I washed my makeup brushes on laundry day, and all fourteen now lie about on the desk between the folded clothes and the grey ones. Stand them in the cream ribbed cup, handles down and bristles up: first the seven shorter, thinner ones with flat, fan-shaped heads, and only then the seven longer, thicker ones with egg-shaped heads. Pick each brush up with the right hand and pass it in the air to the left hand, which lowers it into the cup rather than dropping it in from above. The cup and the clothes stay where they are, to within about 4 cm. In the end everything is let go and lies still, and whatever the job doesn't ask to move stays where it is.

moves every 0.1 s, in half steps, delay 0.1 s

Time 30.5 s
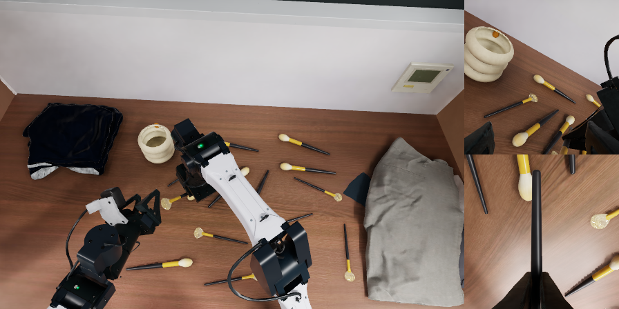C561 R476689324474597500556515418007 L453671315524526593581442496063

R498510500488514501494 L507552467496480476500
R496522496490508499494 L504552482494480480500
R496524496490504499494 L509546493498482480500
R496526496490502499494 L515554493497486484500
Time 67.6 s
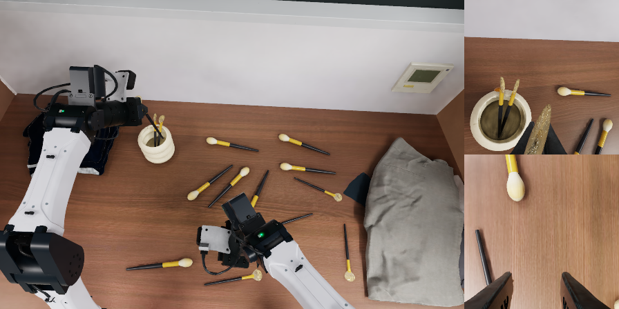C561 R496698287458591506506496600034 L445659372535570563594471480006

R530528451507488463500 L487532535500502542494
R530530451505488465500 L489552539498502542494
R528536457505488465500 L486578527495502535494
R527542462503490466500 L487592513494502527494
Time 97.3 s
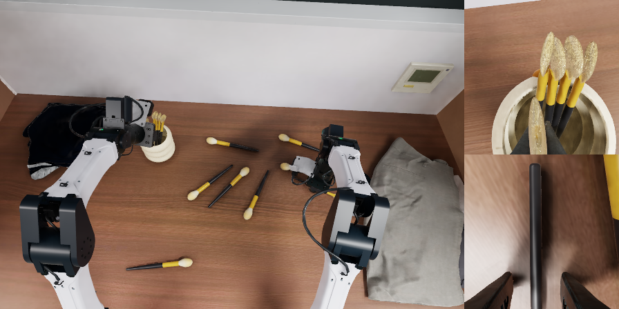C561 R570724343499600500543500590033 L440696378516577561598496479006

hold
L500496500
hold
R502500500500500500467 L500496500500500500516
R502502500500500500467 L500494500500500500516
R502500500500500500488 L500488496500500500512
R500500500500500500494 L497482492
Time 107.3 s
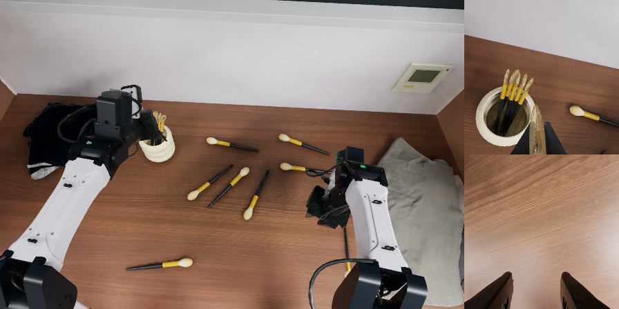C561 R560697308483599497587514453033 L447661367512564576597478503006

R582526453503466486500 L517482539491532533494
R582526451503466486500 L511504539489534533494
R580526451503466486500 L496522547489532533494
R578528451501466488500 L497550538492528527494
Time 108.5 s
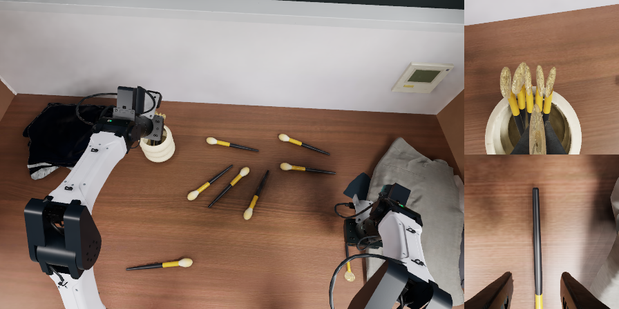C561 R589714299500600504600500491033 L446687378510578562598502481006

R498548472490496503500 L507514489
R495542470490498503500 L507512489
R496540472490500503500 L507508489
R496532472490500503500 L507500491
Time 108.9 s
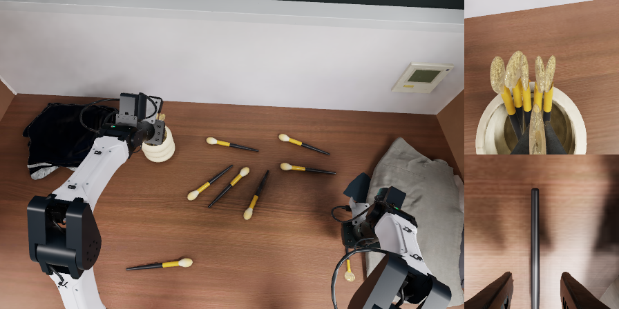C561 R589719298501600504600499494033 L445692378510578562598502481006

R496530472490500503500 L507498491
R496530472490502503500 L507500493504504502494
R498532472490502503500 L507504491
R495532470490502503500 L507506491
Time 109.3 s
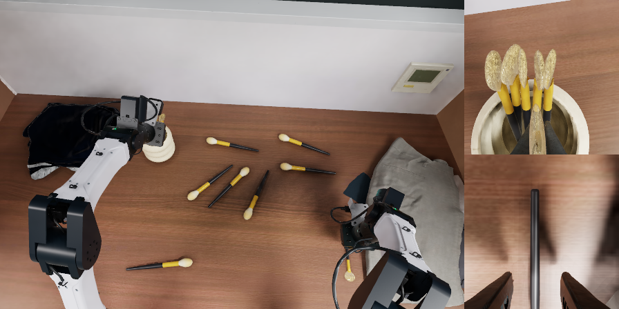C561 R589721298501600504600500494033 L445694378510578562598502481006

R495528470492502503500 L507500493
R495524470492502503500 L507496493
R498522472492502503500 L507494493
R496520474492500503500 L507494493
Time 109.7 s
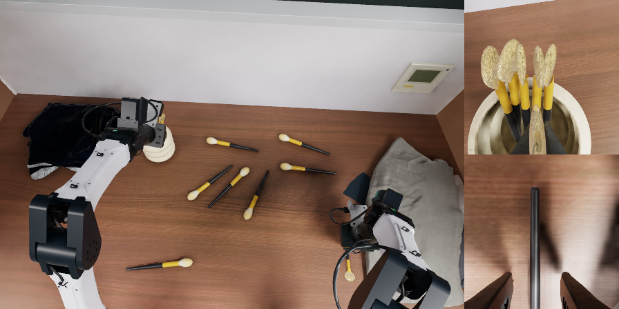C561 R589722298500600504600500494033 L445695377510577562598502481006

R496520474492500503500 L507494493
R496516478492500501500 L507494493
R499510486 L505496492
R501504494 L503496494
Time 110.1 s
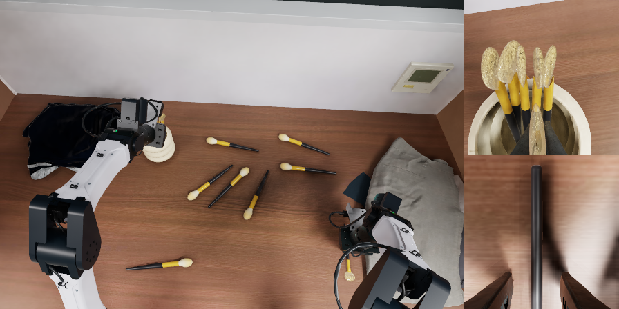C561 R589724295499600501600501493033 L445695377510577563598503481006

L501496494
L502496496
L502496498
L502496500
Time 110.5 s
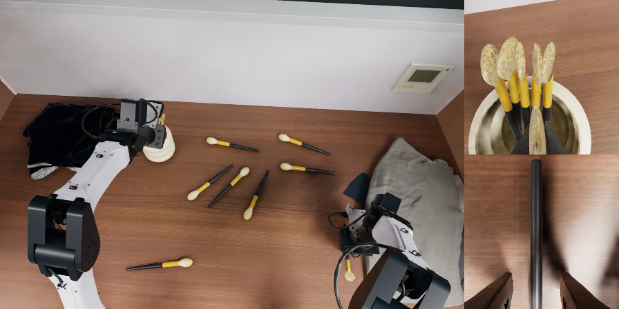C561 R589724295500600500600500494033 L445695377510577563598503480006

L502496500
L502496500
L502496500
L502496500
L502496500
L502496500
L502496500
L502496500
R500502500500500500467 L502494502500500500516
R500502500500500500467 L502494502500500500516
R498502498500500502488 L500488500502500500512
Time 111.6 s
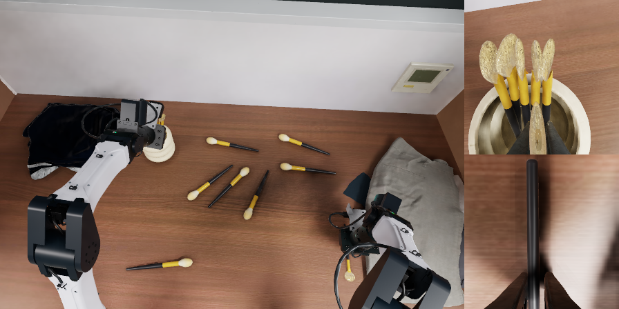C561 R589724295501600500600500493009 L445695376510578562598503480015

R496500498500500502494 L500480500
R496502498500500502494 L499468494
R496502498500500502494 L497462486
R494484501 L497456484504500496500
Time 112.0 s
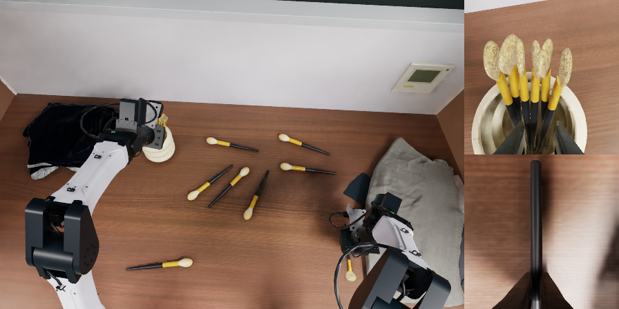C561 R589724295501600500600499493007 L445693375510577562598503480021

R492466503 L496452482505498492500
R483442518501510506494 L496456478505496486500
R477418540505518508494 L496464474504494482500
R472408569512528505494 L499470470504492476500
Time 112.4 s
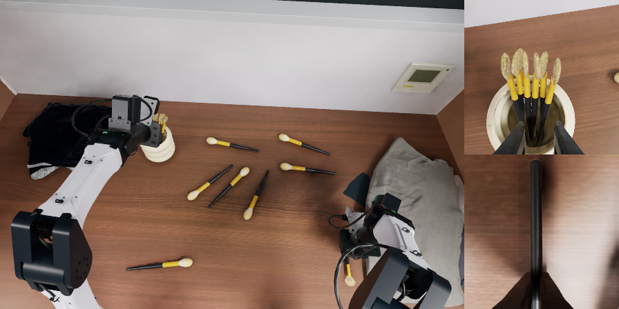C561 R587722292497600493600503491007 L446683372512574566598502480021

R459412580515534507494 L501472470506492473500
R445420581513538511494 L503472470506490471505
R439426580511542513494 L505474467506490471505
R431436580509544515494 L509482463506490471508
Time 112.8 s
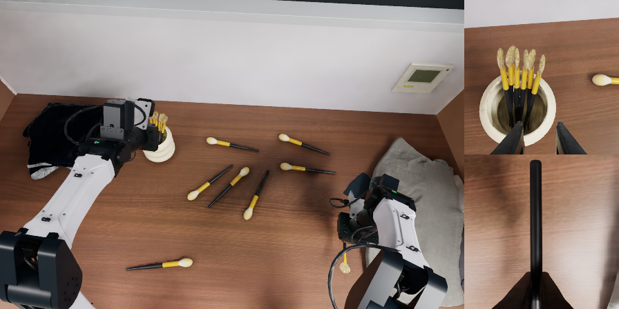C561 R583711300494600493597504478007 L447677366518570569598492482024

R424444575506544518494 L511488463506492471506
R420450573504544520494 L517498460503492470508
R418450571504544520494 L521502460501492470506
R414450570502546520494 L524508458501492470508
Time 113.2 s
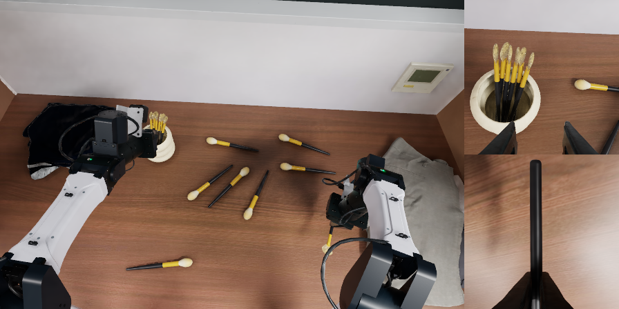C561 R573705309488599493591508460007 L449673360524563574597481485034

R411452566500546520494 L533510459501494470506
R407452564500544520494 L533512459499496470509
R407454560498544520494 L533514459499496470506
R405454556498544520494 L531514459499496470508
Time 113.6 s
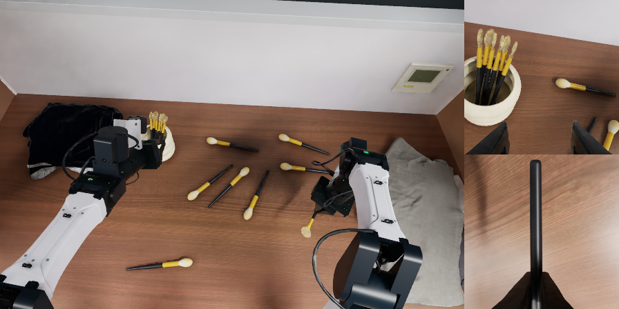C561 R562700317481598492582512443007 L453673353530556578594469487044

R402456555496544520494 L532514457499496470506
R400456551494544521494 L531514459499496470509
R398456547494544521494 L531514459497496470506
R395456543492542521494 L531516459497496470508
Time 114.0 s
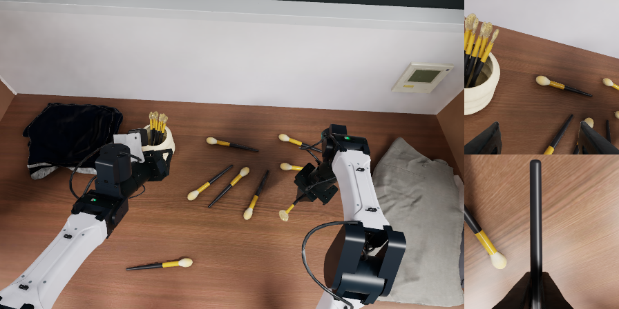C561 R549697324474596492569513429007 L458673346536548580589457486055

R395456539490542523494 L531516459497498470506
R393458537488542523494 L529516459495498470505
R392458531488542523494 L529516459495498470500
R390458528486542521494 L529516459495498470500
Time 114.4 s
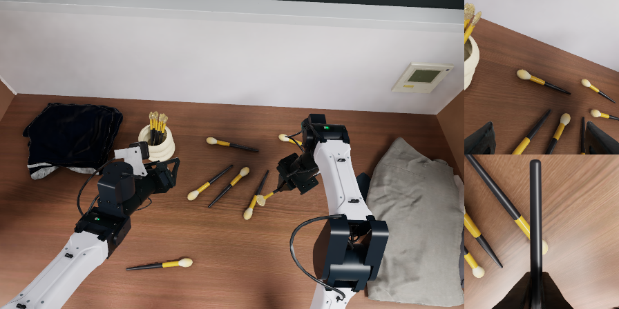C561 R536694330466594492554512417007 L463673339541541582582445485062

R390456524486540521494 L529516459495498470500
R389456520484540521494 L527518460496498472500
R389458516482540522494 L525518460496498472500
R389458512480540522494 L525518462494498472500
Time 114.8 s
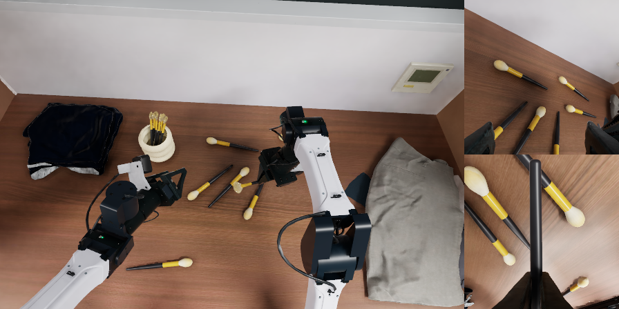C561 R521692334460591492538508408007 L468673331548532581573434482063

R388458508480538522494 L523518464494496472500
R388458504480534522494 L528520473494496472500
R388456502482532522494 L531524485494496474500
R398458499487522517494 L527530506492496477500
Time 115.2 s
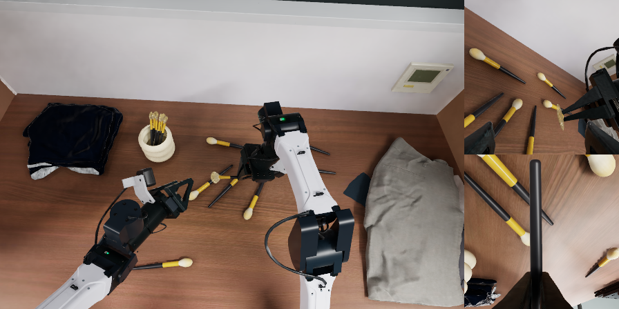C561 R507690335453588490522501402007 L474672325554522581562425479063

R407460496493516515494 L522540520488496481500
R434464498497510512494 L521546534485496489500
R456468498499506510494 L523542536488496495500
R472470500501504510494 L523526538492496497500
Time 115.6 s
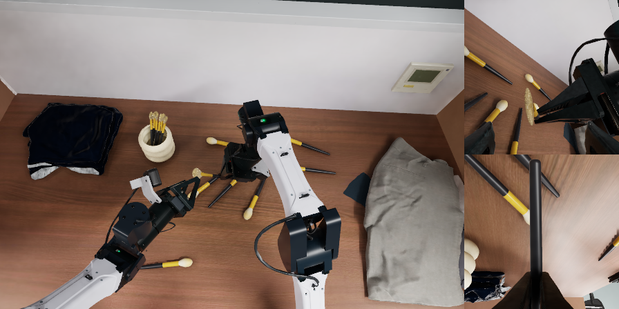C561 R497688334451586490515497401007 L478675327556519581555419481063

R476472502501502510494 L519504534
R476474500501500510494 L515496533
R476474500501500510494 L515500531
R480478496501500508494 L517504533
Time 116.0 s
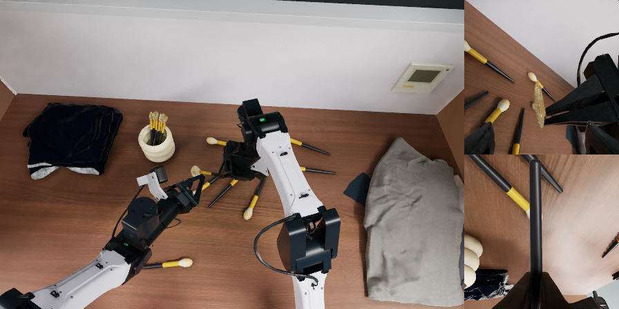C561 R496687335449586491513498401007 L481677330555520581555418482063

R486486495 L517504531
R492490497 L515504529
R498492498 L515502529
R500494500 L515502529
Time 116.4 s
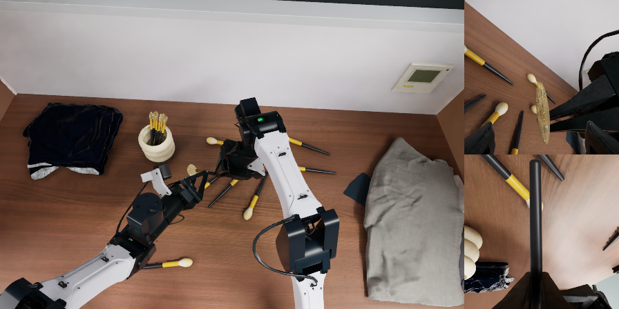C561 R493685335447584491513498401007 L482677332555520581555418482063

L510504525
L508504521
L506504518
L506502518
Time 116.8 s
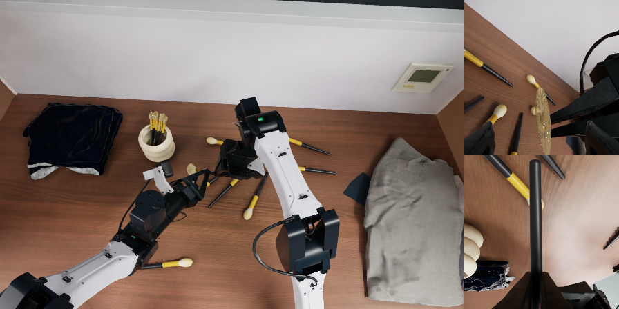C561 R493685335447584491513498401007 L483677333555520581555418482063

L506502518
L506502518
L503504512
L501502506
